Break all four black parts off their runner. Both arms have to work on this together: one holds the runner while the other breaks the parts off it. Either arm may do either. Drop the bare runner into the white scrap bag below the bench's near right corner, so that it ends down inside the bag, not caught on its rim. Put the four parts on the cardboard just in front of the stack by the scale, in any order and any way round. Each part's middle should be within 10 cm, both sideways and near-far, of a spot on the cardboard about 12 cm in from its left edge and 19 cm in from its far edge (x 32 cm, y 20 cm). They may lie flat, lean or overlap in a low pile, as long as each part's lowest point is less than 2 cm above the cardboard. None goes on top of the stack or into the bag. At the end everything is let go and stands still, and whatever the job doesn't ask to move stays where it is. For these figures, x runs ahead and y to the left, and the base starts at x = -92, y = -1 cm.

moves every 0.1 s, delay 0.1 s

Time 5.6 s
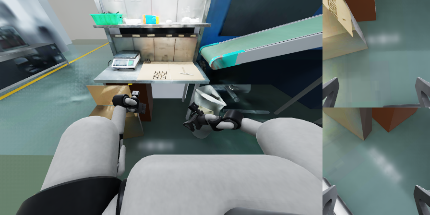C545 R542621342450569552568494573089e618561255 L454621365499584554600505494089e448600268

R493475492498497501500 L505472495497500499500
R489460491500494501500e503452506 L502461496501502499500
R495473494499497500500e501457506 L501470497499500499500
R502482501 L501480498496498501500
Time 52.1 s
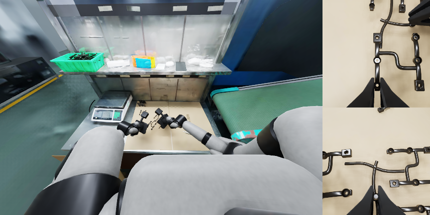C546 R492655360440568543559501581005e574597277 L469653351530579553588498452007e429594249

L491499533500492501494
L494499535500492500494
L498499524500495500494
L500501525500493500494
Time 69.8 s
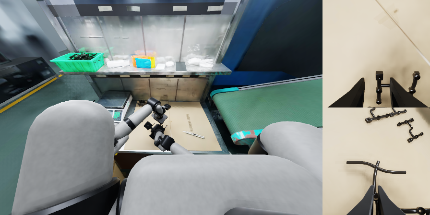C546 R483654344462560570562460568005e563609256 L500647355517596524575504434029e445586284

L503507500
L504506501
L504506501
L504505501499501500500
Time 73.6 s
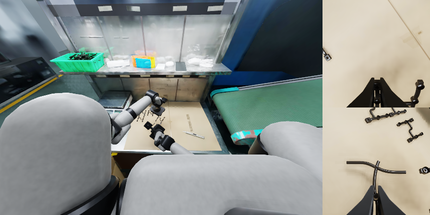C546 R483654344462560570562460568005e563609256 L495644371516596524583501444007e450579293

L468512514500482501494
L469513513499482499494
L483509507499489498494
L482508508500489499494
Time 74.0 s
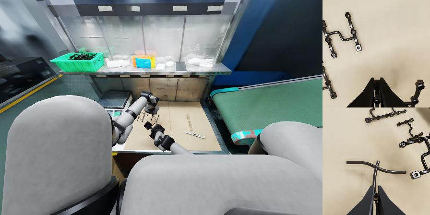C546 R483654344462560570562460568005e563609256 L481649375508597525593502464007e453582293

L476509512500486499494
L479507510500488499494
L483508508500491500494e509504501
L485508509501492500494e510503502
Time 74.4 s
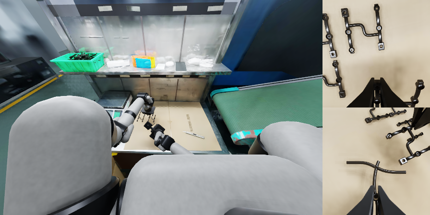C546 R483654344462560570562460568005e563609256 L473652379503597526598502479007e455582294

L488509506500493498494
L492508503500495498494
L493505505501497499494
L495504506
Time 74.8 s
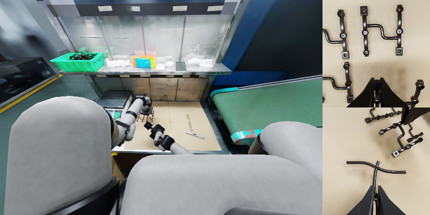C546 R483654344462560570562460568005e563609256 L469657380502597525599501486007e457583295

L494504505501498499494
L495503505e506500502
L497503506e507500502
L498504504
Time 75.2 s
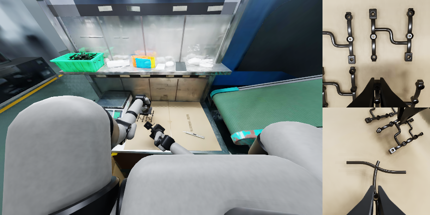C546 R483654344462560570562460568005e563609256 L467658382501597526599502487007e458582296

L498505502
L496502502501499499524
L499498504501499499524
L499498503501499499518
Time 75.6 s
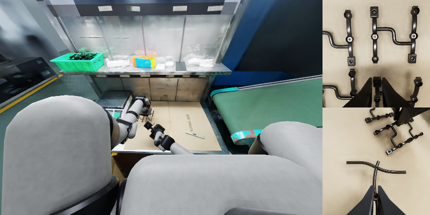C546 R483654344462560570562460568005e563609256 L466660381502597525599501488027e459582296

L499497503
L499497503
L498498503
L499498503
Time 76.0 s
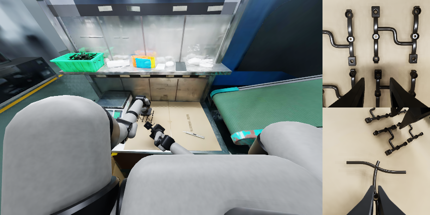C546 R483654344462560570562460568005e563609256 L466660381503597525599500488029e459582296

hold
hold
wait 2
R515499499498505501496 L499490499
R530499498496509502496 L499480498502500500500
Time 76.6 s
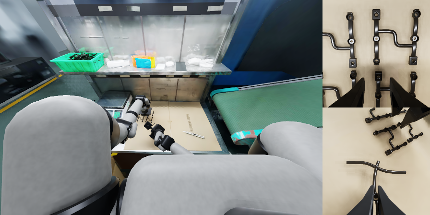C546 R484653345462559571564461567005e564609255 L467659382503596526599500488029e459582295

R540502496494511502496 L497476496503499500500
R529507493495507500496e504504477 L495487494
R527504493496507501496e501504476 L493494491502500501500
R531504492494509503496 L494489492505500500500
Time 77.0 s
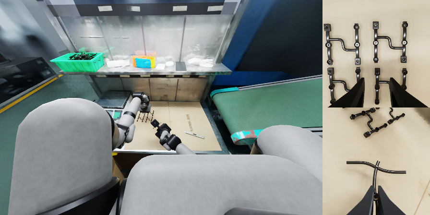C546 R497653344469562572573467560005e567610248 L466650382504595532599500488029e456586291

R537502494494510503496 L492486492507499500500e495521478
R527504495495506501496 L493492493504499501500e500516484
R525504493495506501496 L497496491504500499500
R532503493494508502496e498501480 L497492492507501498500
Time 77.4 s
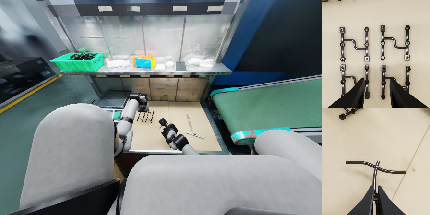C546 R509652343475565572581473553005e568611241 L464645381504591541599501489029e453593284

R539502495494510502496e497501478 L493489493509500499500
R524504493495507502496 L494494494506500499500
R522503493495507503496 L499500495e504508491
R531502494493509503496 L501501497e507505496
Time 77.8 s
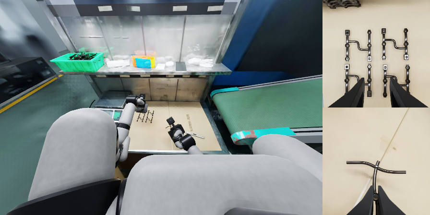C546 R522652342481569570587479544005e568612235 L461641380505587550599501488029e451596278

R538502495493510502496 L503501498
R522501495496506502496 L505501498
R523502494495506502496 L503501497
R530502493494508503496 L503501497
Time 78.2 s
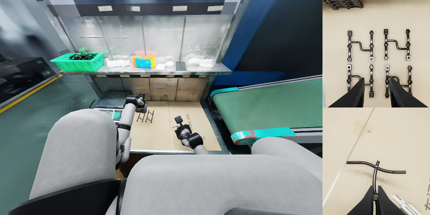C546 R534652341487573567592484535005e567612232 L461641380505587550599501489029e452597278

R538500496495511503496 L503501498
R521501495496507503496 L502501499
R521502495495506503496
R529501495494508504496
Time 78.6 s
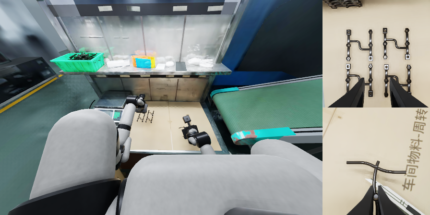C546 R546653339492577564596489525005e566612230 L462641379505587550599501489029e453597278

R538499496494511503496
R521499496496507503496 Le505502499
R521500496496507503496 Le505502499
R528501495495508504496e502500504
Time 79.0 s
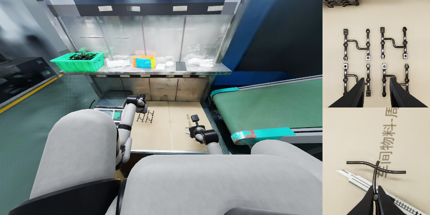C546 R559652339497580560599493513005e565613230 L463642379506587549599500488029e453598278

R535499496495510503496e503500507 L497497501
R523498498496507502496 L497497501
R520497500497506501496 L498497501
R518498499497505502496 L498498500
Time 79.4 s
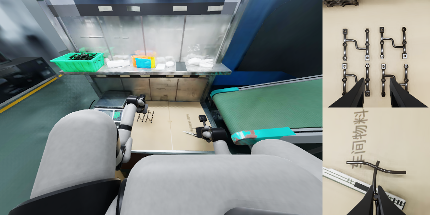C546 R571652337502584555600497502005e565613232 L463642379506587549599499488029e454598277

R517499499497505502496
R512500499498504502496
R510501499498503502496
R508502498497503502496
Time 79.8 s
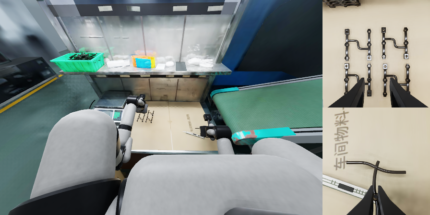C546 R577652337504585553600498496005e565613234 L462642379506587549599500488029e454598277

R506501499498502502496
R506501499499502502496
R507502498498502501496
R506502498498502501496e506498503
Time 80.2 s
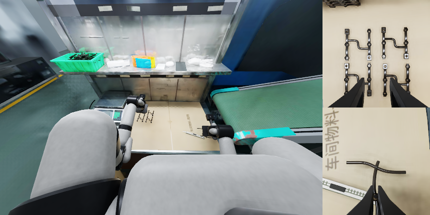C546 R580652336505586551600499493005e565613235 L462642379506587549599500488029e454598277

R504501499e507498503
R505501499
R503501499
R502501499
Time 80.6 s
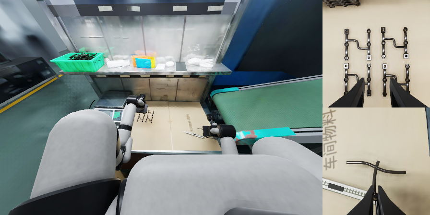C546 R581652336504586551600500492005e566613235 L462642379506587549599500488029e454598277

R502501499
R502501499
R502501499
hold
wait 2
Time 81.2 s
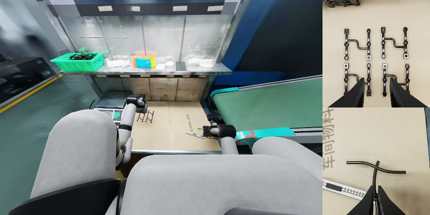C546 R581652336504586551600500492005e567613235 L462642379506587549599500488029e454598277

hold
B495498500
B490498500
B485497500
B482497500
B481497500
B481497500
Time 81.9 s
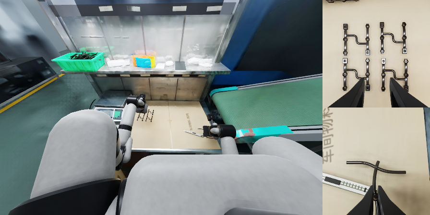C545 R581651335505586551600500491005e565612234 L462641379506587549599500487029e453597277

B481497500
B482497500
B482498500
B482498500
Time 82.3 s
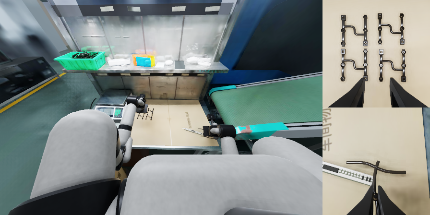C544 R582644338504586551600500491005e568605237 L464634381506587549599500488029e455591279

B481498500
B481497500
B481497500
B481497500
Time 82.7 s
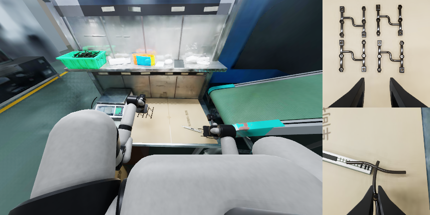C545 R580650337504586551600500491005e565611236 L461640381506587549599500487029e452596279

B481497500
B481497500
B482497500
B482497500
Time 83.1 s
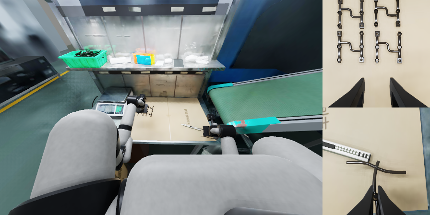C545 R584651341504586551600500493005e570613240 L464641383505587549599500489029e457598281

B482497500
B482497500
B481497500
B481497500
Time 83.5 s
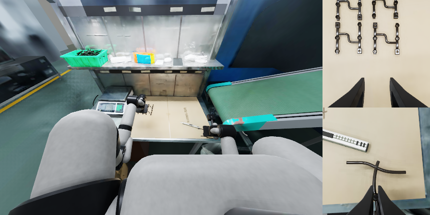C545 R580650337504586551600500492005e566611236 L461640379506587549599500488029e452596278

B481497500
B481498500
B481498500
B482498500
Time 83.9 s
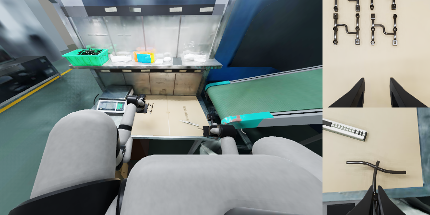C545 R582651336505586551600500491005e566613235 L463641380506587549599500487029e454598278

B482497500
B482497500
B481497500
B481497500
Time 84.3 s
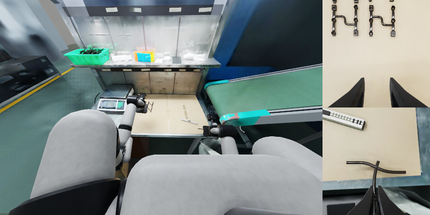C545 R579650336504586551600500492005e565612235 L460640379506587549599500488029e452597277

B481497500
B481497500
B481497500
B482497500
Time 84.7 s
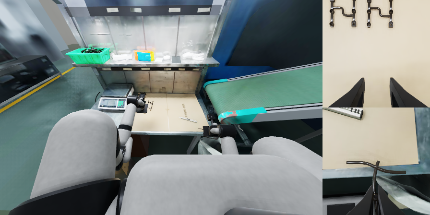C545 R580652335504586551600500492005e566613234 L461641378506587549599500488029e453598276

B482497500
B482497500
B486498500
B491498500
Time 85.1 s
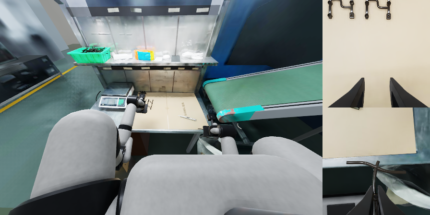C545 R580650336504586551600500492005e566611236 L461640379506587549599500488029e453596278

hold
hold
hold
R512502492500504500496
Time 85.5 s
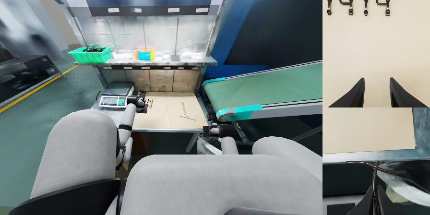C545 R580650337504586551600500492005e566611235 L461640380506587549599500488029e453596278

R525505484501509500496
R527507480501510501496
R523509484502509502496
R526508489502510501496
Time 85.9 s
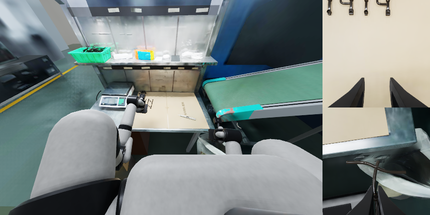C545 R592653331512585551598499479005e563612232 L461640380506587549599500488029e453596278

R524510490501510501496
R524513493501510502496
R527514496501510502496e497500507
R525513499501510501496e499500510
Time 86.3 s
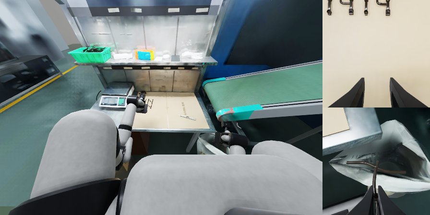C545 R604659326518586548594500465005e560612232 L461640380506587549599500488029e453596278

R515504503501506500496
R511503504501505501496
R513505503501505501496
R513506502501505500496
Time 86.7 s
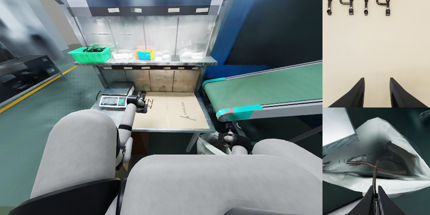C545 R611662326522585547590500457005e560612235 L461640380506587549599500488029e453596278

R510504502501504500496
R509502502501504500496
R508501502501503500496
R506501502501503500496
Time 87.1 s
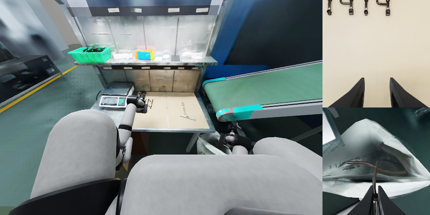C545 R615664327525585546588500453005e559612238 L461640380506587549599500488029e453596278

R506502502
R506502502500503500496
R506501502
R503499502
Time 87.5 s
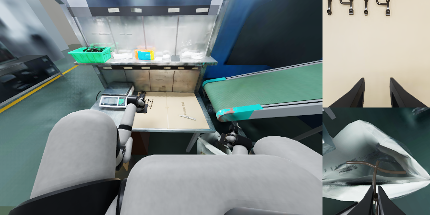C545 R617665327526585545586500450005e559612240 L461640380506587549599500488029e453596278

R501499501
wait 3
R504512506498502502496
R508526512496504503496
R507520512497503502496
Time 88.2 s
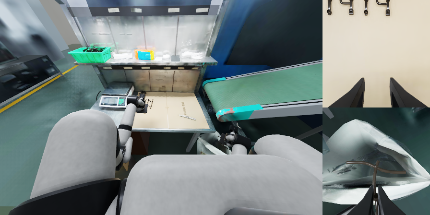C545 R619672328525588541585500447005e560612244 L461640380506587549599500488029e453596278

R506517514497503502496
R508524515496504502496
R505518512497503502496
R503514512497502502496
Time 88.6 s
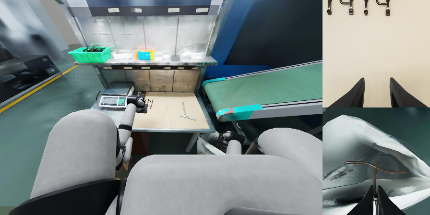C545 R621681332523590536582501443005e563610255 L461640380506587549599500488029e453596278

R505516511497502502496
R503516510497501502496
R504506507
R505504506498501500496
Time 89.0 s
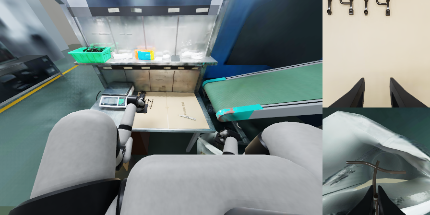C545 R621688336521593532581502442005e565607263 L461640380506587549599500488029e453596278

R505506505
R503506505498500500496
R504504504
R505503504499501500496
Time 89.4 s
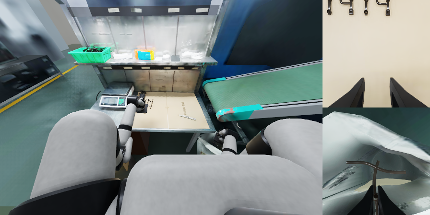C545 R621691337520594529581501441005e567605267 L461640380506587549599500488029e453596278

R504503503
R504503504499500500496
R503503503
R504500503499500499532
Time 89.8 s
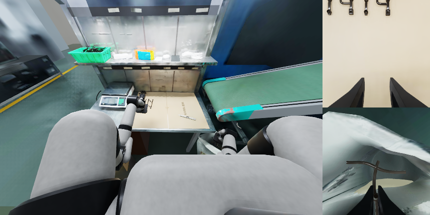C545 R621694338519594528580501440005e568603271 L461640380506587549599500488029e453596278

R503498502499500499532e499496505
R503497501500500499524
R501497501501500500506
R498499502
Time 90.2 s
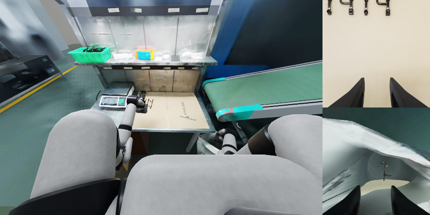C545 R623693338521594527580499440036e569602272 L461640380506587549599500488029e453596278

R499499502
hold
hold
hold
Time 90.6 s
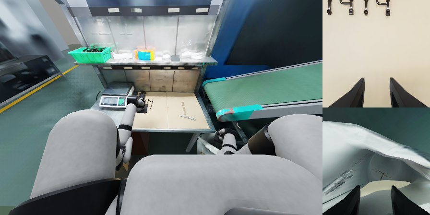C545 R623693339521594527580500440036e568603271 L461640380506587549599500488029e453596278

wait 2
R497484494502500499500
R495469488504499497500
R492466481504498496500
R488472477503498498500
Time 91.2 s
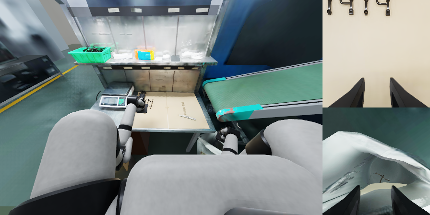C545 R622682337524591534581500441036e563607262 L461640380506587549599500488029e453596278

R489472478503499498500
R491467482504499497500
R492481490503499499500
R495496495
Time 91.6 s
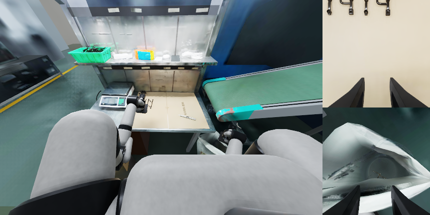C545 R620670330528588539582499443036e558611251 L461640380506587549599500488029e453596278

R496503497
R497501499
R498500500
R498500500
R498500500
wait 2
